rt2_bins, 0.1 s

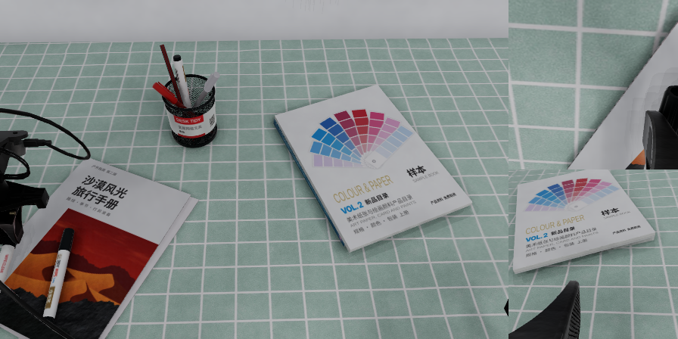R 161 -290 133, 92 11 -37, 8 -99 -10, 100. L 328 373 44, -13 3 -99, 3 -100 -3, 16. Camera 17 39 569, 61 -2 -79, -4 -100 0

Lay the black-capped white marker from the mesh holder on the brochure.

0 128 128 128 128 128 128 0 128 128 127 128 128 129 255
